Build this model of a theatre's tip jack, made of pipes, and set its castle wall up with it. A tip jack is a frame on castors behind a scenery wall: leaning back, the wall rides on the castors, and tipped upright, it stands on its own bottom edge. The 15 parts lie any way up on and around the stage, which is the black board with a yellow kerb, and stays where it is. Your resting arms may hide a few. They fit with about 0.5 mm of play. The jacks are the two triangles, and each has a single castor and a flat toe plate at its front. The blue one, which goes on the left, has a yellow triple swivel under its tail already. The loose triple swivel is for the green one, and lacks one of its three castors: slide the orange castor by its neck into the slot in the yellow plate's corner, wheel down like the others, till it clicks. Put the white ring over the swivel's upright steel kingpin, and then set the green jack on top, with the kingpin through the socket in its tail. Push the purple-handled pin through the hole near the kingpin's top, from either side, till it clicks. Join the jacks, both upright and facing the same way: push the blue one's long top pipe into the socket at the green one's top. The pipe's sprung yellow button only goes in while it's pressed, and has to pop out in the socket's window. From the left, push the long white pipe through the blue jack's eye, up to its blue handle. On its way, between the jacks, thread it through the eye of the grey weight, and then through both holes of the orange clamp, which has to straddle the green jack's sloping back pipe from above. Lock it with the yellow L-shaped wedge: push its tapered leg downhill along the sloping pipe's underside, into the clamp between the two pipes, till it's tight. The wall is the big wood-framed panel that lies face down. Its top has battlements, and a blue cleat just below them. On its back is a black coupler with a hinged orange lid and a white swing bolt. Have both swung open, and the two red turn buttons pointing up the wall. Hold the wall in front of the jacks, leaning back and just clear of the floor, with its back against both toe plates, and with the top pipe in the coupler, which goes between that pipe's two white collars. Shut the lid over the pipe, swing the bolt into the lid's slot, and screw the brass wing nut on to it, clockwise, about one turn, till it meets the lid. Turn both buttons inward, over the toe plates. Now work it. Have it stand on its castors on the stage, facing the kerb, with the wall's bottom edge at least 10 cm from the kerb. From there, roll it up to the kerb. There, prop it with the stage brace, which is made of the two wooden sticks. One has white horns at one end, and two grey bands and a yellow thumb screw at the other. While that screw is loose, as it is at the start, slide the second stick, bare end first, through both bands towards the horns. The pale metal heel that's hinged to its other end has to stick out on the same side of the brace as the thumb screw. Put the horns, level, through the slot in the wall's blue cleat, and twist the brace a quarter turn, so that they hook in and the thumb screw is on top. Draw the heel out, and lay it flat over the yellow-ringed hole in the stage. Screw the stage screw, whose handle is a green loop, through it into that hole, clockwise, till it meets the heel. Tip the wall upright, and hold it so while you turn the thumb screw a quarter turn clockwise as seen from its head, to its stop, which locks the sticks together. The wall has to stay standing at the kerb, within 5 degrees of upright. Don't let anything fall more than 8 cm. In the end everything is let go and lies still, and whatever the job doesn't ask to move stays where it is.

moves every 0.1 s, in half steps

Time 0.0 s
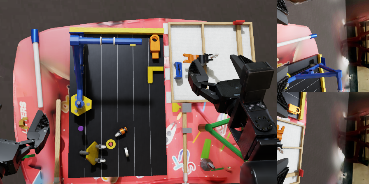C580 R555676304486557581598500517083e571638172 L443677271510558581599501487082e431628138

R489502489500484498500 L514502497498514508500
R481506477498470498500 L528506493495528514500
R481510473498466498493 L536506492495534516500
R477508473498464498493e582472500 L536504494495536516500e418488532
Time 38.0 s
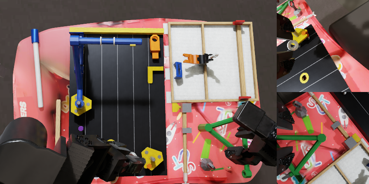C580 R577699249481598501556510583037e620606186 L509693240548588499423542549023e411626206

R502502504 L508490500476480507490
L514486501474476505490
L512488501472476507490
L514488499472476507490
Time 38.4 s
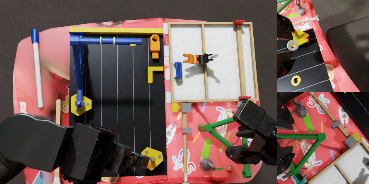C580 R577699250481598500556510582037e620606186 L511691240543589489414545526023e416627208

L514488499472476507490
L512490497472478507490
L512490499474478507490
L514490499474476507490
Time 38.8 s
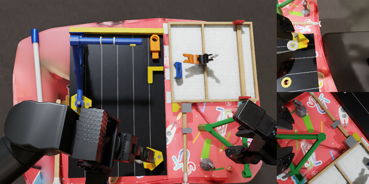C580 R577699250481598500556510582037e620606186 L512690239541589480410543504023e420628209

L514488497472476507490
L514488497472476507490
L514490497472476505490
L514490497472476505490
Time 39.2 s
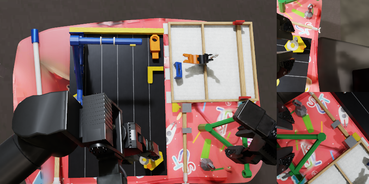C580 R577699250481598500556510582037e620606186 L515688239541585468409535477023e424630209

L512490497472476507490
L514488497472478507490
L514490497472478507490e501492518
L514490497472476507490e495488522
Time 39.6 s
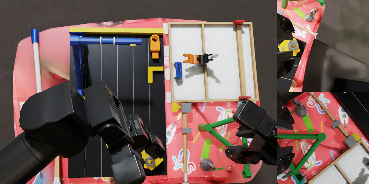C580 R577699250481598500556510582037e620606186 L518685238543580458414523455023e427630210

L506492500474478509490
L510494498472478509490
L516494497472476507490
L512502497482484505490e497490516
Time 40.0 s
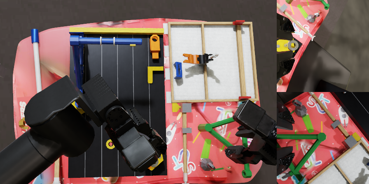C580 R577699250481598500556510582037e620606186 L521685237546574450422507438023e429630211

L506510498490492502490e487484523
L496514502494494504490
L498514500492494502490
L502514500492494502490
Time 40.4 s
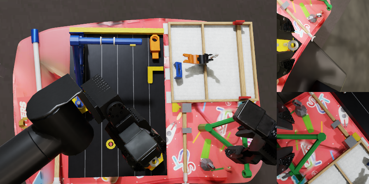C580 R577699250481598500556510582037e620606186 L521688238547572448425502434023e428628214

L504510500494496500490e497492514
L504502500e493490514
L494502502
hold
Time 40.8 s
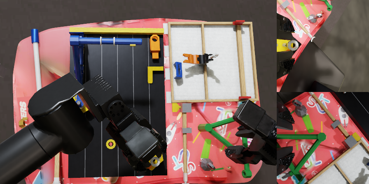C580 R577699250481598500556510582037e620606186 L521688237548571448426501433023e428627215

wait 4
L500504502
L500510504502500502490
L500512506
L502508504
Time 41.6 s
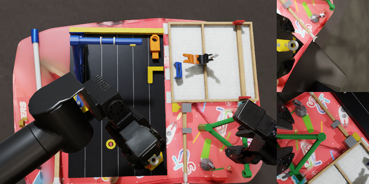C580 R577699250481598500556510582037e620606186 L521690238547571448426500433023e428627215

L502504502
Le494494508
Le494494508
hold
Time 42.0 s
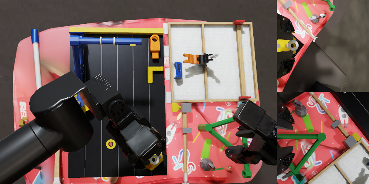C580 R577699250481598500556510582037e620606186 L521691238547572448426501433023e428626217

hold
hold
L500504500
L500506500
L500506500502500500490
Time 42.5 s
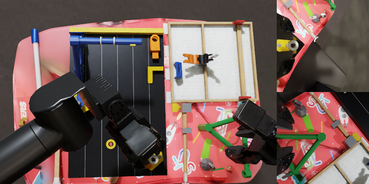C580 R577699250481598500556510582037e620606186 L521691239547572449426501433023e428626217

L502506500
L500506498
L500508498
L500508498
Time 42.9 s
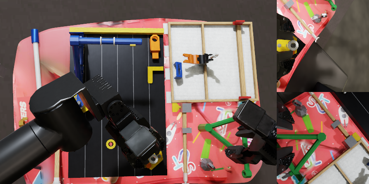C580 R577699250481598500556510582037e620606186 L521693239547572449426501433023e428626217

L502508498502500502490
L504504498e496494506
L504500496e496494508
hold
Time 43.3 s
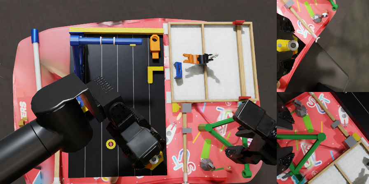C580 R577699250481598500556510582037e620606186 L521693238547573450426501433023e428626217

hold
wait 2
R496518498500500500495 L500510500
R492532496500502498495 L500518502
R494526494 L502514500
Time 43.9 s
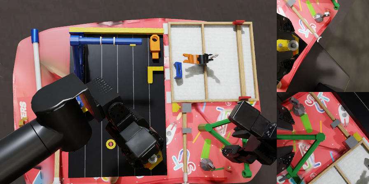C580 R576703249482598501556510582033e618608186 L520696239547573450426501433023e428626218

R496520496 L504510500
R500522500 L502510500
R496522496498500500500 L502510500
R498518498 L502508500502500502490
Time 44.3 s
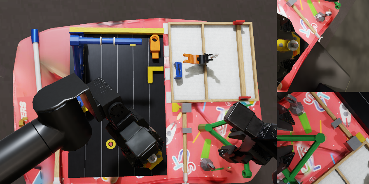C580 R575707249482598500556510582032e617610186 L520698239546573450426501433023e429626218

R498510500 L504506498
R500510500 L504506498
R500512502 L502510498e502494510
R498514500 L502512498e502494510
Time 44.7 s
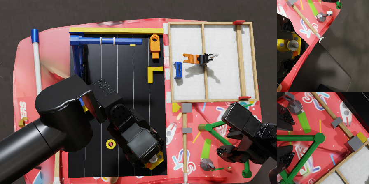C580 R575709249482598500556510582032e616612186 L521699239546574451426501433023e429625218

R498516500 L498512500
R500510500 L500506500500500502514
L504500498500500500511
L504498500500502500509
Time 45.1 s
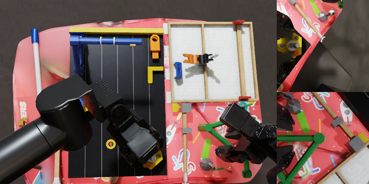C580 R574711249482598500556511582032e615612186 L521700239546574451426500432032e429625219

hold
hold
hold
hold
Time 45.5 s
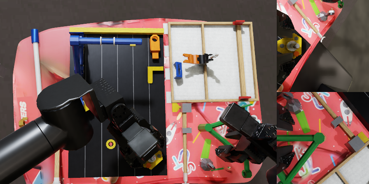C580 R574711249482598500556510582032e615612186 L521700239545574450426500433033e430625219

R500500500500500500468
R500500500500500500468
R500500500500500500478
R500500500500500500487
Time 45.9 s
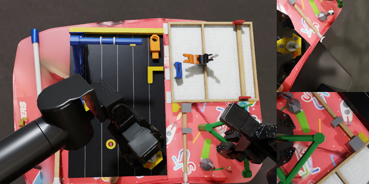C580 R574711249482598500556510582014e616612186 L521700239545574450426500433033e429625219

R500500500500500500487
R500500500500500500487
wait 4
R496460500498500508490 L494466500504500504500
R492422502499500516490 L490434502510502507500
R491412512501502524490 L477440513519506511500
R480422509501500530490 L461462518525506515500
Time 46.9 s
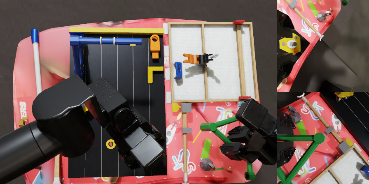C580 R571697249468595498555520581014e620606184 L517690240539581457424501435033e424623220

R490452506501500520490 L469482512517504511500
R488454507501500520490 L466488510517504511500
R476440501498500530490 L453488514523504517500
R490454506499502520490 L464490510517504513500
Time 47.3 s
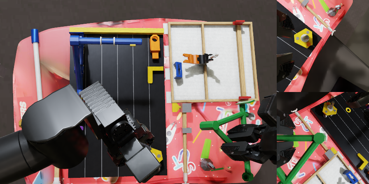C580 R567687250452587498550530581014e623602180 L510688243529590467422502438033e418620220

R492456508501502520490 L464492510517506511500
R478440503499500530490 L453492514523506517500
R488456507499502520490 L463494512517502513500
R484458509499502520490 L466494510517504511500
